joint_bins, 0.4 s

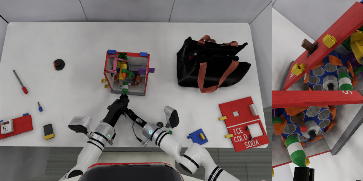R joints -4 113 -148 -79 17 -3 93, 274 45 56, 55 70 -45, -38 -27 -88, 23. L joints 15 -111 155 91 -89 28 27, 316 38 115, 84 -41 -36, -7 -73 68, 10. Camera 147 -11 866, 25 0 -97, -1 -100 0

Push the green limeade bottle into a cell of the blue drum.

128 128 128 128 128 128 128 102 124 125 125 125 126 125 128 0
